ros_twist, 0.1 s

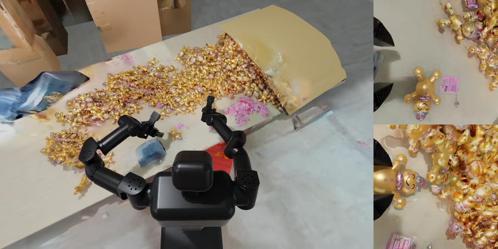R 721 -162 24, 68 -21 -70, -30 -95 -1, 41. L 485 215 96, 38 -28 -88, -59 -80 0, 55. Camera -180 15 1346, 50 1 -87, -1 -100 -1

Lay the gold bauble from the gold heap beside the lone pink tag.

right_twist: {linear: {x: -0.030, y: 0.008, z: 0.068}, angular: {x: 0.00, y: 0.00, z: 0.00}}
right_gripper: {position: 0.031}
left_twist: {linear: {x: 0.000, y: 0.000, z: 0.000}, angular: {x: 0.00, y: 0.00, z: 0.00}}
left_gripper: {position: 0.056}
